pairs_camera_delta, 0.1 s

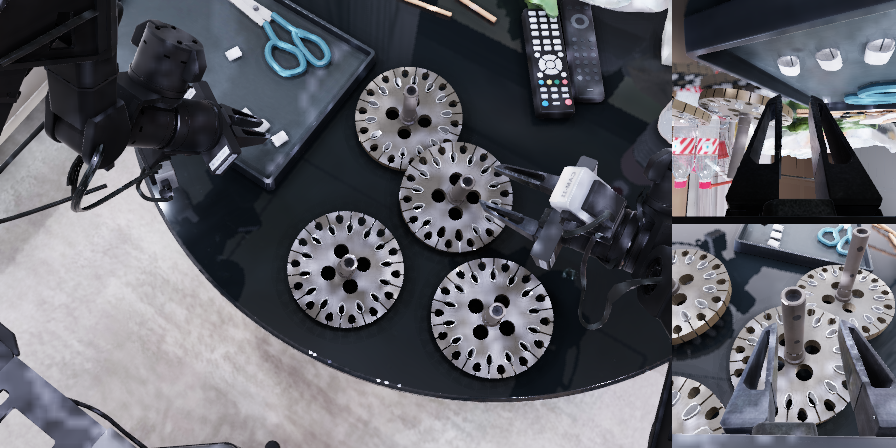R 176 -39 726, -82 -39 41, 46 -88 9, 37. L -97 -113 822, 62 -4 79, -45 -83 32, 17. Camera 777, 0 -35 -93

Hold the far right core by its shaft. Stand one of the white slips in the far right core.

R: position x=-15 y=+2 z=+15 rotation rx=-0.6 ry=-0.5 rz=-0.3 grip=-1 | L: position x=+9 y=+5 z=+18 rotation rx=+0.4 ry=+0.2 rz=+0.2 grip=+1
